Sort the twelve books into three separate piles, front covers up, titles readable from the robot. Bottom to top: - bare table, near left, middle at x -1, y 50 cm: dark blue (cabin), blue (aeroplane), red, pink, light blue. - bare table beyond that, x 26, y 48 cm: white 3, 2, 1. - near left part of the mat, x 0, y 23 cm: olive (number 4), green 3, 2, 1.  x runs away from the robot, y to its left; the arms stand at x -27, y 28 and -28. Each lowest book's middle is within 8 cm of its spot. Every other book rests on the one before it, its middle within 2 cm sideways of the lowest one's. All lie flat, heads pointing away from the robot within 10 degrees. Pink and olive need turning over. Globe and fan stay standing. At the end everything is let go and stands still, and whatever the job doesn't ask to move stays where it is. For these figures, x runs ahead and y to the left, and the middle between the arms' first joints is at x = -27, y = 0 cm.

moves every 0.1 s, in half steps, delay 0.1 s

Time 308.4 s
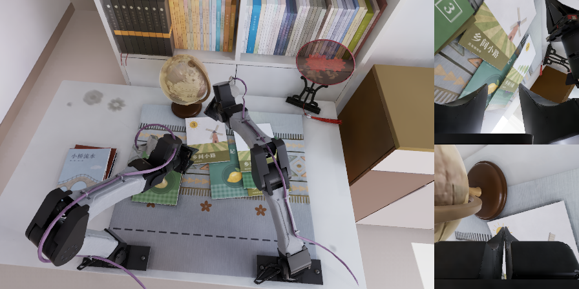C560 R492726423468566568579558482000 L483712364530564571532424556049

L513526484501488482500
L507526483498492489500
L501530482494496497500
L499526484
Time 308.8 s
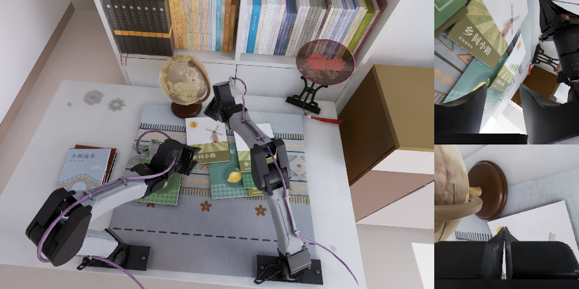C560 R492726423468566568579558482000 L485712364531560573523420556049

L499526484
L499526482
L499526482
L500520486
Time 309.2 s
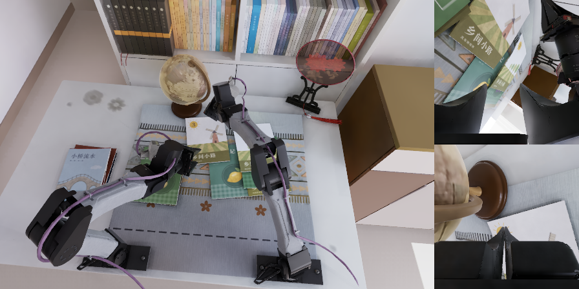C560 R492726423468566568579558482000 L485714363531561573523421557049

L501512494
L500506498
L500506498
L500506498
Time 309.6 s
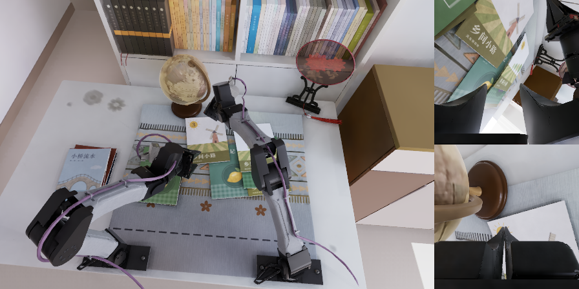C560 R492726423468566568579558482000 L485715362531562572524421557049

hold
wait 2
R507522497 L499532506496502501500
R511542494498498502500 L500562514491504503500
R516564486 L496584513487506506500
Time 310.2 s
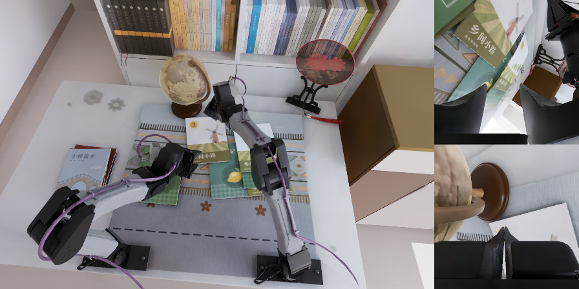C560 R491726424467563570579560484000 L486718363532561573523421557049

R517576483490498498500 L497586516487506506500
R512572486492500499500 L501574518491506505500
R514566488494500497500 L503564517491506503500
R514552488492500497500 L498542512493504503500
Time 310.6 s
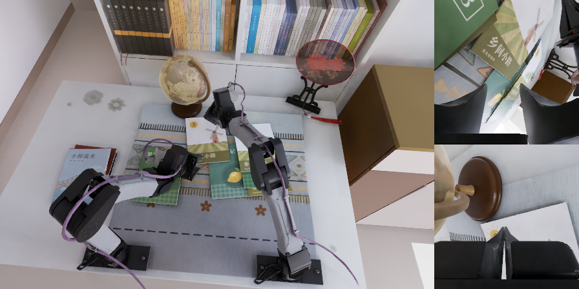C560 R491734423465564569578560484000 L487732366531566569526425561049

R514550488492500497500 L498526512
R514548490 L502514514
R514550490 L500516514
R516552488494500497500 L500516512
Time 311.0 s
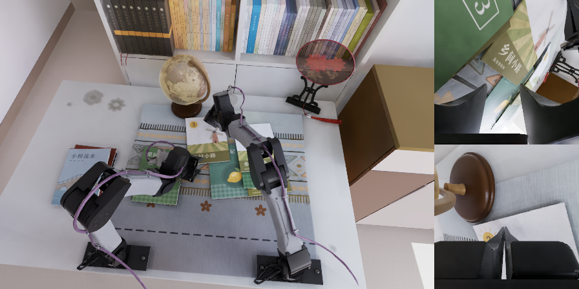C560 R491738423465563569578560484000 L487736367530567568527426562049

R516554486492500497500 L500512512
R517560483491502494500 L498510512
R519564481489502494500 L498512512
R520570479487502494500 L498514512
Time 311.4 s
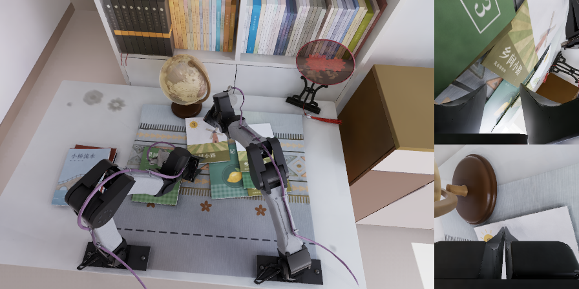C560 R490737424464561571577562486000 L488737368531566568526425561049

R520576477487500494500 L498518514
R520576475487500494500 L496518512
R521574473485502493500 L494518509
R521574473483502493500 L493518505495502503500
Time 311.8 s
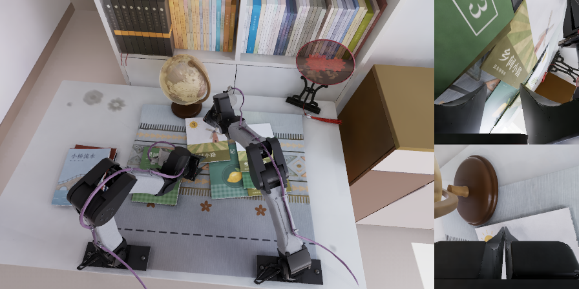C560 R490738424463559572577563487000 L489737368532565569525424560049

R523574473483502493500 L493518507495502503500
R523572473483502491500 L491518505495502503500
R523574473483502493500 L491518505495502503500
R521572473483502491500 L491518503495502505500
